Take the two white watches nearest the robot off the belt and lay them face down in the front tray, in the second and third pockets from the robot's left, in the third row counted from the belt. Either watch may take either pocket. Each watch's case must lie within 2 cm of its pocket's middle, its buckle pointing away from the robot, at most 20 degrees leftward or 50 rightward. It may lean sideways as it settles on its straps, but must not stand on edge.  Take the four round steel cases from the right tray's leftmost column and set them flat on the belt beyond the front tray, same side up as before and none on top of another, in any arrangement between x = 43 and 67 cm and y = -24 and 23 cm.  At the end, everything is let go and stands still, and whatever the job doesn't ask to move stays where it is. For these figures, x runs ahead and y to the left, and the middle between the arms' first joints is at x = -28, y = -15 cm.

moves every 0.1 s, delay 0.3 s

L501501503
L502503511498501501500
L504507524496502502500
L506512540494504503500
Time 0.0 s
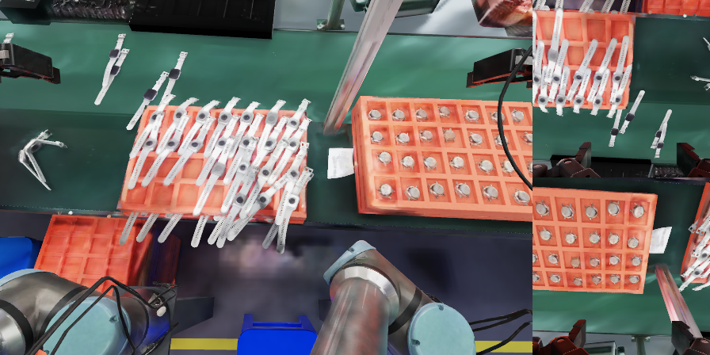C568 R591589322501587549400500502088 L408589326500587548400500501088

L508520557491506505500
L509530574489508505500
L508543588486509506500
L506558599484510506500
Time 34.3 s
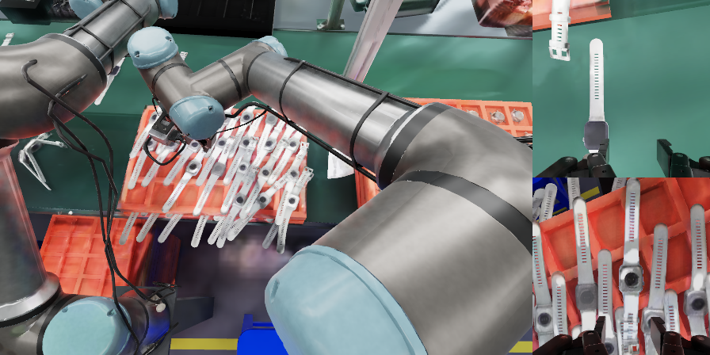C568 R456664337500600500410501545050 L407676425501600500402501521053

R509493499 L513504499
R508493500 L512503499
R508494500 L511503499
R507494500 L510503499
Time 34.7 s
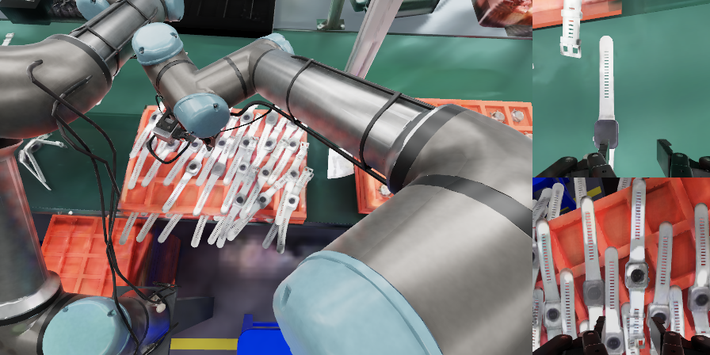C568 R458663337500600500410501545050 L411677425501600500402501521053

R506495500 L509503499
R506495499 L509503499
R505495499 L508502499
R505495499 L507502499
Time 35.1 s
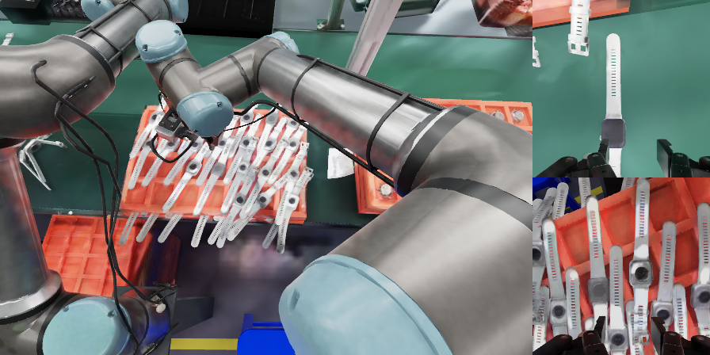C568 R460662337500600500410501545050 L413677425501600500402501521053

R504496499 L506502499
R504496500 L506502499
R504496500 L505502499
R504496500 L505502499
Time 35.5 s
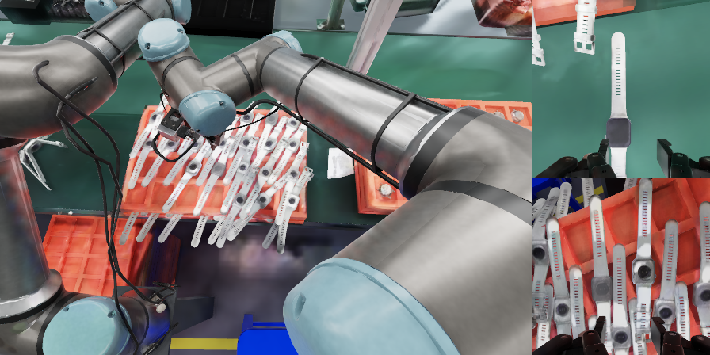C568 R461661337500600500410501545050 L415678425501600500402501521053

R503496500 L505502499
R503497499 L505502499
R503497499 L505502499
R503497499 L504502499
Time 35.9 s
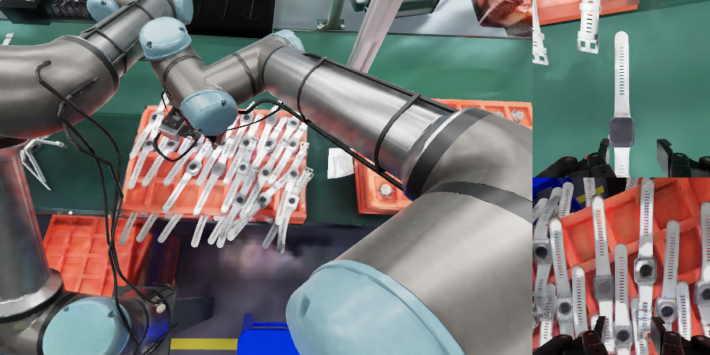C568 R462660337500600500410500545050 L416678425501600500402501521053

R503497500 L504502499
R503496500 L504502499
R503496500 L504502499
R503496500 L504502499
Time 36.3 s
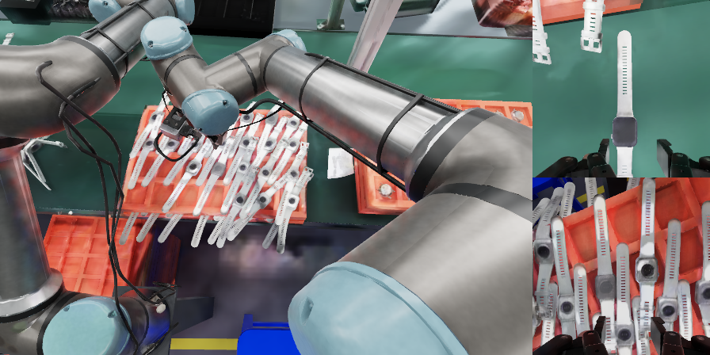C568 R463660337500600500410500545050 L417678425501600500402501521053

R502497499 L503502499
R502498499 L503502499
R501498499 L502502499
hold
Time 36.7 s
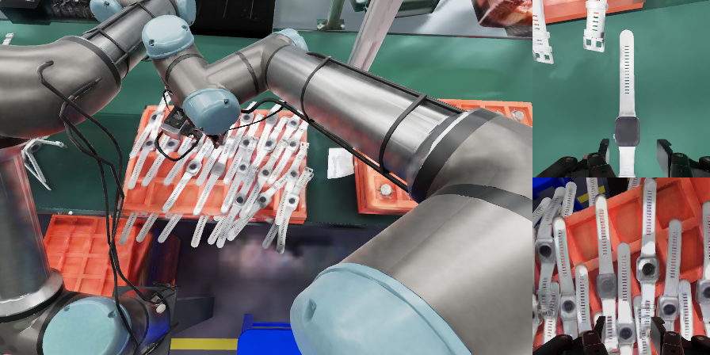C568 R463660337500600500410500545050 L418678425501600500402501521053

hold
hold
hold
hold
